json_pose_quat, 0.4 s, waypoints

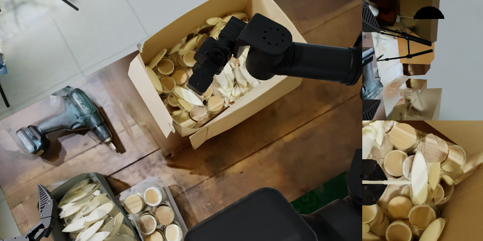R 451 -188 35, 8 14 -99, 89 44 13, 5. L 375 334 239, 92 -28 -26, -28 -96 3, 108. Camera 174 36 1025, 18 -10 -98, -49 -87 0
{"right": {"position": [0.451, -0.188, 0.035], "rotation": [0.003, -0.524, -0.848, -0.080], "gripper": 0.005}, "left": {"position": [0.375, 0.334, 0.239], "rotation": [0.099, 0.788, -0.102, 0.599], "gripper": 0.108}}

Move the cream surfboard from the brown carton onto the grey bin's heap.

{"right": {"position": [0.439, -0.211, 0.198], "rotation": [0.002, -0.516, -0.853, -0.084], "gripper": 0.000}}
